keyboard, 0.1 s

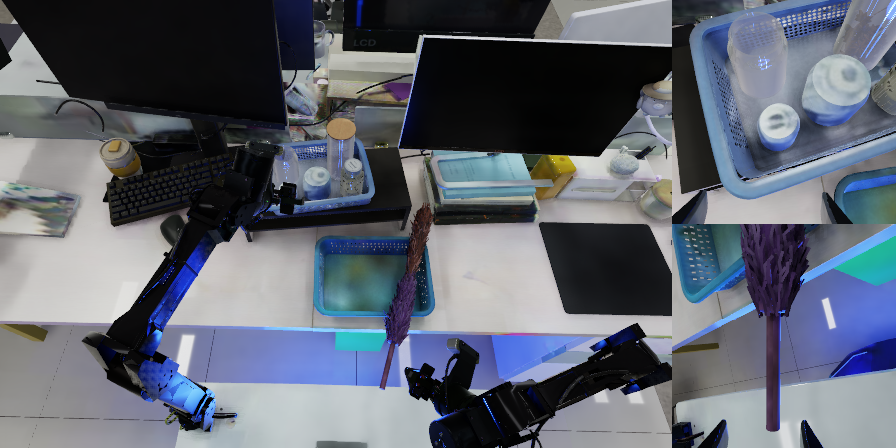R 168 809 148, -45 71 54, 73 64 -25, 38. L -125 683 493, 13 73 68, 98 -1 -19, 59. Camera 953, 2 85 52, 100 -2 0

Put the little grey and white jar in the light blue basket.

L> a3 r3 s6 i1 e1
